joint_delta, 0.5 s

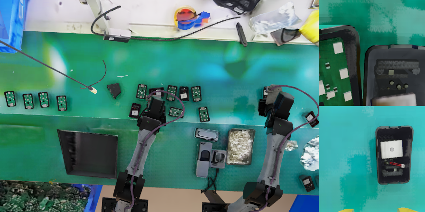R joints -15 122 112 -52 -1 -16, 504 -360 142, 45 -10 -89, 0 -99 11, 26. L joints -15 119 91 -49 3 -20, 426 106 48, 20 -10 -98, 6 -99 12, 3. Camera 374 98 1489, 7 0 -100, 5 -100 1

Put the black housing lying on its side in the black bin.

R500500500500500500501 L500482577405501505497
